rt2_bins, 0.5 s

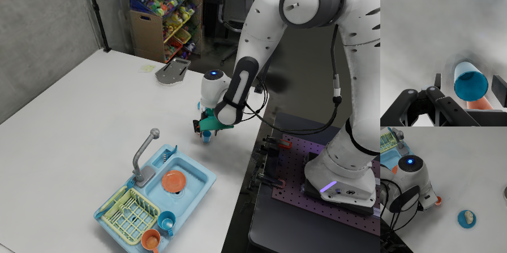R 471 -100 50, 0 0 -100, 87 50 0, 66. Camera 299 539 884, 24 -60 -76, -93 -38 0

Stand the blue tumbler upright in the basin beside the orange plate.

0 128 128 128 128 128 128 62
